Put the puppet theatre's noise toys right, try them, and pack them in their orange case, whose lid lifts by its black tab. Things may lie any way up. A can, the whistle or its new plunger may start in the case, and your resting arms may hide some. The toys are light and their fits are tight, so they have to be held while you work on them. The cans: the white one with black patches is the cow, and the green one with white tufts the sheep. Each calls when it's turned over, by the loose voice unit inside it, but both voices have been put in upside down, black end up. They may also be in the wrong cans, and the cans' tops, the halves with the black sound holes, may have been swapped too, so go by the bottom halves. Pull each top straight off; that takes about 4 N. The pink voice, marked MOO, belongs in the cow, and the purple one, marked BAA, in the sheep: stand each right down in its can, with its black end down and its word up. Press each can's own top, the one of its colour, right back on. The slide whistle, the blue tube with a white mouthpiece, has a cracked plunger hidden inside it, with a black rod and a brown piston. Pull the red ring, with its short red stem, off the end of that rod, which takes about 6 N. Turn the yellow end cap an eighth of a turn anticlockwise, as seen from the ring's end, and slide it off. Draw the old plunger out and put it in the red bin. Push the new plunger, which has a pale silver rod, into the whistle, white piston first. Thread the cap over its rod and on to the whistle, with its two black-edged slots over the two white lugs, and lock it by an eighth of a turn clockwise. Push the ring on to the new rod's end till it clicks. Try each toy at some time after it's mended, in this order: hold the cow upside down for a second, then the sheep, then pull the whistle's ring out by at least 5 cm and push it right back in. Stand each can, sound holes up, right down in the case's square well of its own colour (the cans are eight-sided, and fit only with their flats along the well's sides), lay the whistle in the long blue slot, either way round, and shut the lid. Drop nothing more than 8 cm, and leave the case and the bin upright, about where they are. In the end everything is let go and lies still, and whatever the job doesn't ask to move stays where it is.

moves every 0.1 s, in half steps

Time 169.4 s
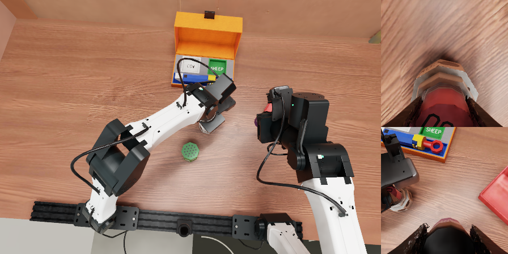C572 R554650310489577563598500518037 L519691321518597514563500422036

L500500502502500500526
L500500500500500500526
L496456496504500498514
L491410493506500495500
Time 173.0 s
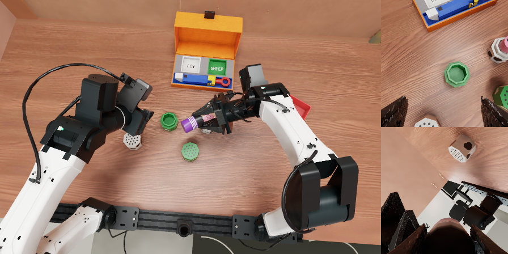C572 R506659309409541491535563431037 L470651315536577553583499445061

R496484498503498506500
R496484498503498506500
R496484498505498506500
R496484498505498506500
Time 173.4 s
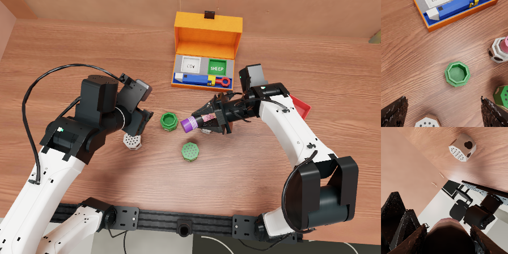C572 R505659309409540491535563431037 L470651315536577553583500445061

R498486500505498506500
R498488500 L509502487499492484505
R498488500 L518504474499484470505
R498488500 L527506463494468450500
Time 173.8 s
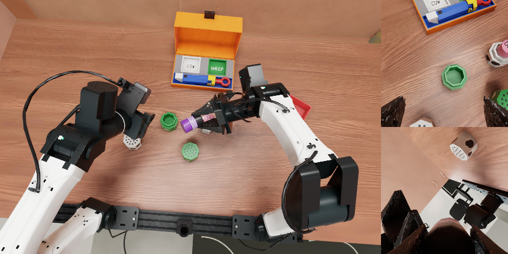C572 R505658309409540491535564431037 L470651314537574556585497447065

R498490500 L533508461488458435500
R498490500 L534514459477454422500
R500490500 L534520457470454416500
R500490500 L534520455466456411500
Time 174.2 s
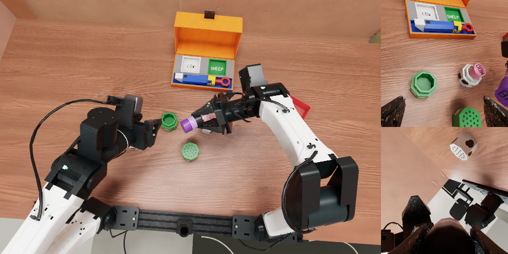C572 R505658309409539490535564431037 L476653307550556566586462468065

R498490500 L532520455462460409500
R498490500 L527520459460462409500
R500490500 L523522462458464409500
R500490500 L523522460452474410500
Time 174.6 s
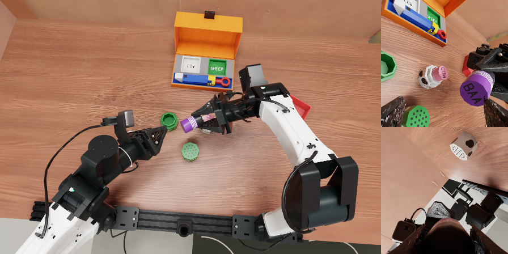C572 R505658309409539490535564431037 L481654301560540569567427485065

R498490500 L524522458448480408500
R498490500 L521522462448484410500
R498490500 L519524462446486410500
R500490500 L515522467444490413500
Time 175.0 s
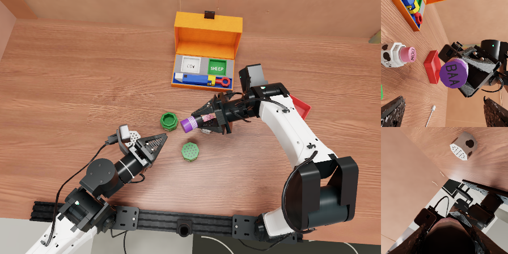C572 R505658309409539490535564431037 L485656293571519568519402507065

R500490500 L515524467442496415500
R500490500 L521512490450496436500
R500490502 L527502512460498457500
R500492502 L527500528470496479500
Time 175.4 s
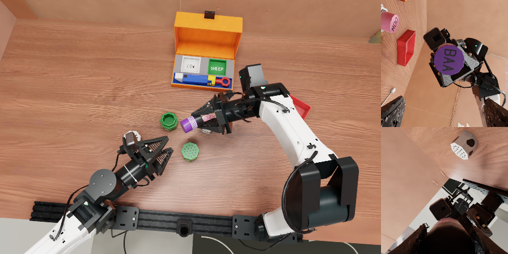C572 R505658309408539490534564432037 L489655291576506565487404524065

R500492502 L523504530479498492500
R500492502 L516492521490498495500
R500494502 L509478513
R500494502 L507472509
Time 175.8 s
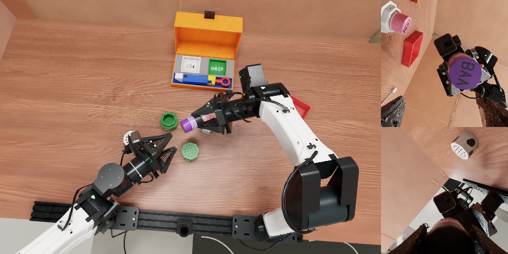C572 R505658309408539490534565432037 L491659293575512565486407534065

R500494502 L505470508
R500494502 L505470508
R500494502 L505472508
R500492502 L505472508
R500494502 L505472508
R500494502 L505472508
R500494502 L505472508
R500494502 L505472508
R500494502 L505472508
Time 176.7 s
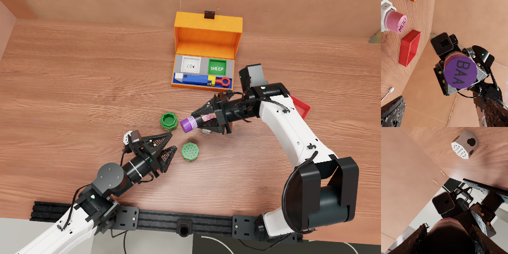C572 R505658309408538490534565432037 L491657294575510565484407533065

R500494502 L505480506
R500496502 L502494504
R500496502
hold
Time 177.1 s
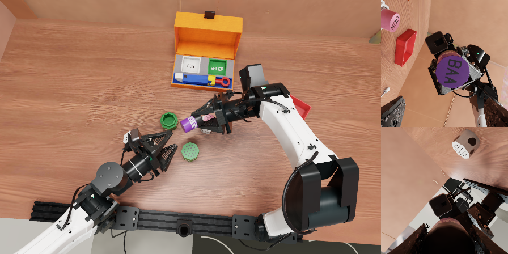C572 R505657309408538490534565432037 L492655294575509566483407532065

hold
hold
hold
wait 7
L511498511490498503500
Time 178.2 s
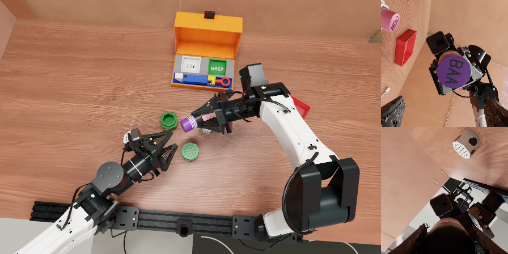C572 R505657309408538491534565433037 L492655295575510566484407533065

L524496524480496506500
L531488533484496501500
L529482538492496497500
L520492540498494496500
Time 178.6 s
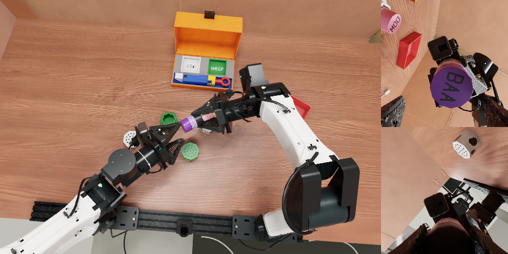C572 R505657309408538491534565433037 L497655299574518565486410540065

L512500545500492496500
L510504541500494498500
L511506537
L504502526
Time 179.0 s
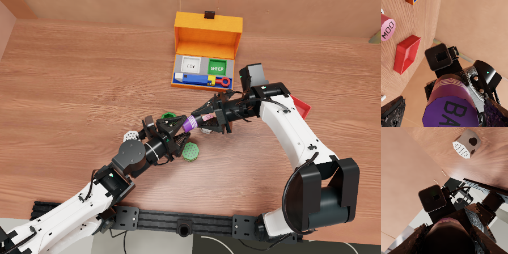C572 R505657309408538491534565433037 L501656305573518566485410541065

L497498516
L498496504502500498500
L504494498
L504494498
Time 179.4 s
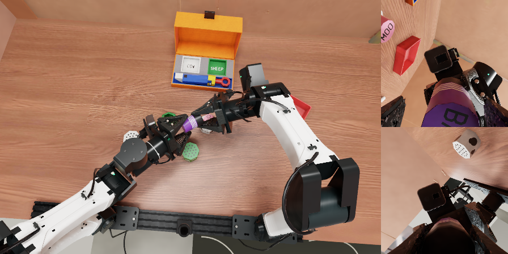C572 R505657309408538491534565433037 L502656306573519566485410542065

L500494500
L500494500
L500494500
L500494500
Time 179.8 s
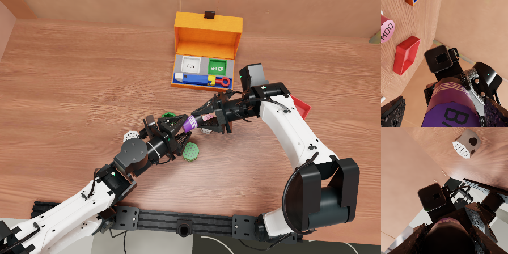C572 R505657309408538491534565433037 L502656306573519566485410542065

L500494502
L500494500
L500496500
L500496500
L500496500
L500496500
L500496500
L498496502
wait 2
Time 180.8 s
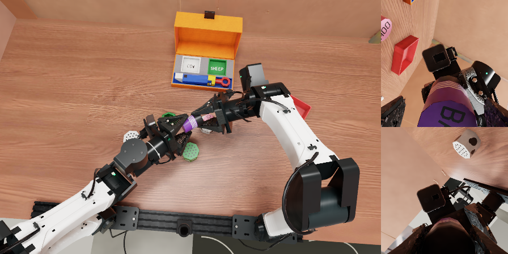C572 R505657309408538491534565433037 L502656306573518566484410541065

hold
L498500500500502500494
L498502500500502500494
L500502498500502500488
L500502498500502500488
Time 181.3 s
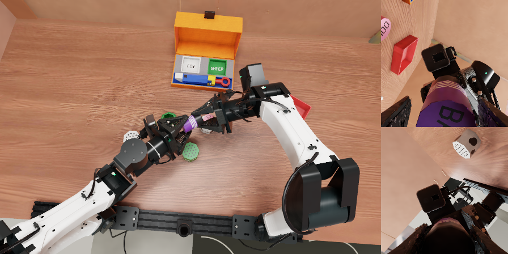C572 R505657309408538491534565433037 L502656306573517566484410541053

L500502498500502500488
L500502498500502500488
L500502498500502500488
L500504498500502500488
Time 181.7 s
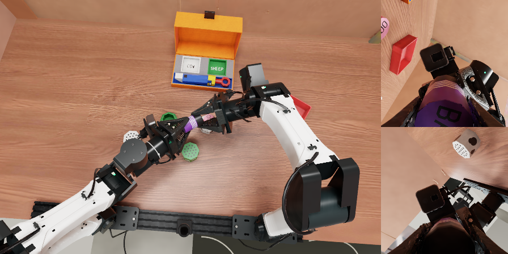C572 R505657309408538491534565432037 L502655306573517567484410540038

L500506498498502500488
L500506498498502500494
L500504498498502500494
L500506498498502502494
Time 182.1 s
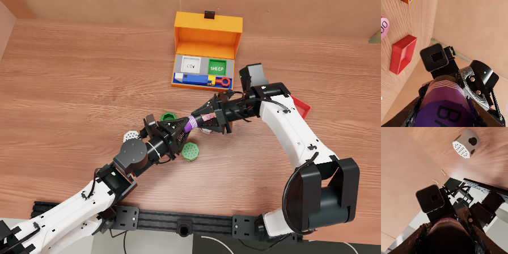C572 R505657309408538491534565432037 L502655306573517567484410540037

L500506498498502500504
L500504498
L500506498
L500504498
L500506498
L500504498
L500506498
L500504498
L500506498
L500504498
L500504498
L500504498
R500502500500500500526 L500504498
R500502500500502500526 L500504498
R500502500500502500514 L500504498
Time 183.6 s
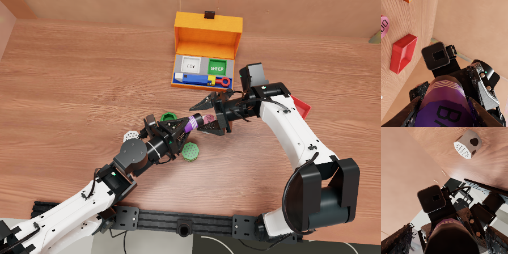C572 R505656310408538491534567434062 L502655306573517566484410541037

L500504500
R502508496494500499500 L498504500
R502510496492500499500 L498504500
R524510500488502497500 L498504500
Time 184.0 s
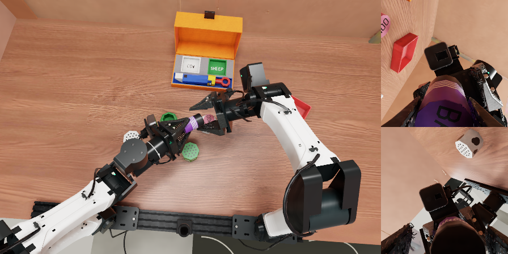C572 R505656309408538491534567434062 L502655306574517566484410541037

R547510504484506497500 L496504500
R567500510494504497500 L496504502
R577494511501502494500 L498504500
R567490510510496495500 L486506501506498520500
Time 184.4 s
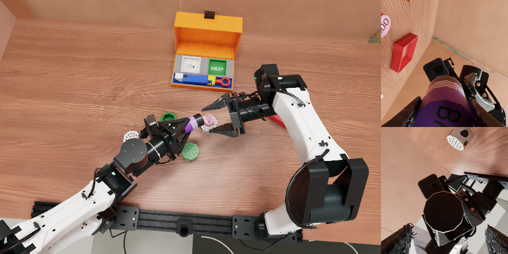C572 R515652307408538490532557425062 L502657305573519565486410542037

R557492509514494497500 L476510502512498539500
R537508511514494497500 L466502505523504560500
R523518510512494495500 L465484511534510571500
R505508506510494497500 L463496515535518583500
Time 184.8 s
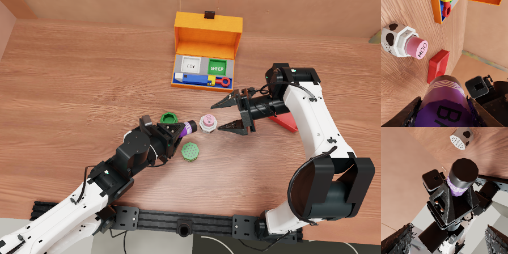C572 R519649307408538491533563430062 L497663304566543562518411543037

R494496501510496501500 L463510517534524591500
R494498501506496501500 L460512520532532592500
R496498498 L458512520528538592500
L456510520526546590500
